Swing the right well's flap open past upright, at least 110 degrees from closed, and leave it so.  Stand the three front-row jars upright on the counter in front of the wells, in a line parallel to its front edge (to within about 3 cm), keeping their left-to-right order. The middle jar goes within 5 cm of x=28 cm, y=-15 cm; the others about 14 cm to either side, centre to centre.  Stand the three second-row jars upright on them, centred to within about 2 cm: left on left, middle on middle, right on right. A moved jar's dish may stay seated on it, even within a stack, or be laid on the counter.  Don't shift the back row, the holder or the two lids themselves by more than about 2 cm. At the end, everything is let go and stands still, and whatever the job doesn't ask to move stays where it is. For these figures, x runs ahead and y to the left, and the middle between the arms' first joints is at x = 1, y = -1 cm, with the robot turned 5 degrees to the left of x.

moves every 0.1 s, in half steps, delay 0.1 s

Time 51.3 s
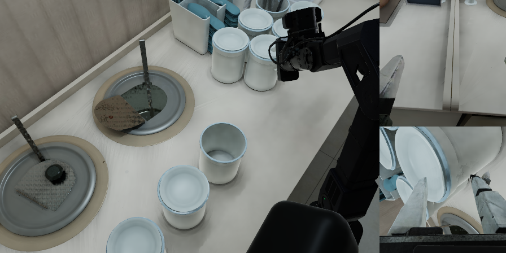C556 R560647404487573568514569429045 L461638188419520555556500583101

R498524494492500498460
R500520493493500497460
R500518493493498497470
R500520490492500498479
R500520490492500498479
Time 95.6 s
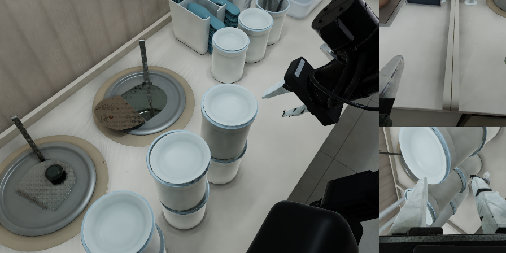C556 R540603330449582527573558463044 L461638188419520555556500583101

R502506499
R502506499
R502508499
R502506499
R503508498
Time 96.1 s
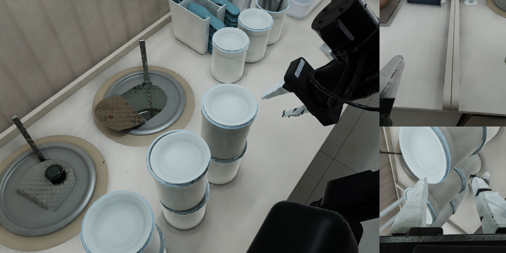C556 R540603330449582526573558463044 L461638188419520555556500583101

R502508499
R502506499
R503506498
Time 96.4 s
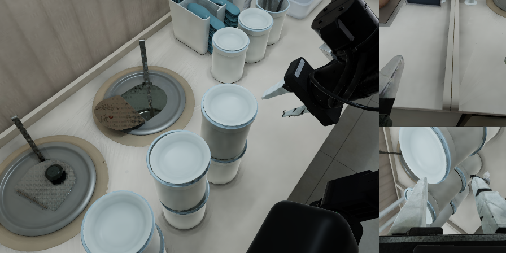C556 R540603330449582526573558463044 L461638188419520555556500583101

done
